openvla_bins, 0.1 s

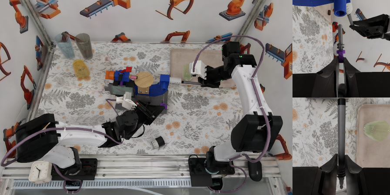R 251 -63 898, -53 17 83, 10 -96 26, 12. L 59 43 839, 60 -60 52, 27 -46 -85, 7. Camera 954, 2 -49 -87

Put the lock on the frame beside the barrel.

126 128 128 128 128 128 0 128 128 128 128 128 128 0
